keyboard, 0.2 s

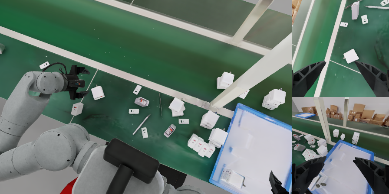R 505 767 -61, -4 59 81, 100 1 4, 79. L -279 868 344, 39 86 33, -8 39 -92, 79. Camera 1014, 0 95 30, 100 0 0

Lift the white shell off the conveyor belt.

L> d5 f19 s5 e11 j8
